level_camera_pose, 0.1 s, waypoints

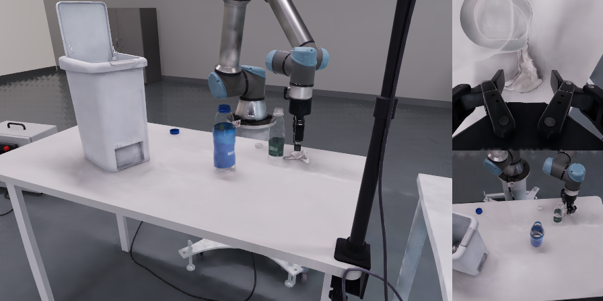R 239 434 1049, 0 100 0, 14 0 99, 64. Camera 484, 0 40 92, 100 0 0
R560608512500600500514500599064

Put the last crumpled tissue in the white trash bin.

R559616513500600500513500599064
